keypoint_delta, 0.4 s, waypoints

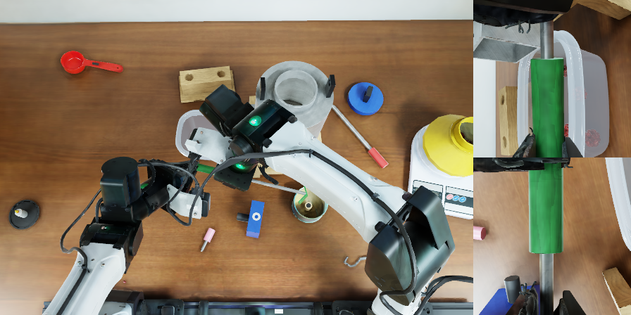R -23 748 240, -26 97 0, 32 8 94, 6. L -100 763 259, 58 50 65, -5 81 -58, 15. Camera 898, -1 94 35, 100 1 0

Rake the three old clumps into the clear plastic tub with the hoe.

R500498500491497474510502527 L500500500500489509499513492
